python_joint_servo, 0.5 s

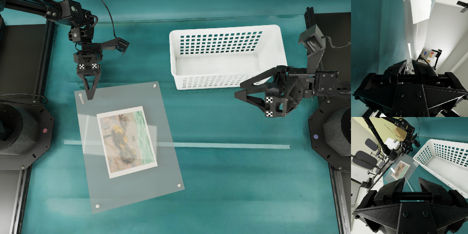R joints -8 -33 61 62 -4 -22, 66 -134 195, 20 87 -44, 70 -44 -56, 38. L joints 57 27 29 144 -95 -127, 107 253 58, -92 -9 -38, -33 -32 89, 13. Camera -137 11 692, 27 1 -96, 0 -100 -1
right.servo_j([-0.143, -0.577, 1.060, 1.078, -0.075, -0.383])
right.gripper.move(0.038)
left.servo_j([0.997, 0.479, 0.508, 2.517, -1.655, -2.223])
left.gripper.move(0.013)

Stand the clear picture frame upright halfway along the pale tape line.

right.servo_j([0.248, -0.475, 1.064, 1.257, -0.431, -0.074])
right.gripper.move(0.039)
left.servo_j([1.010, 0.375, 0.726, 2.343, -1.497, -2.231])
left.gripper.move(0.000)
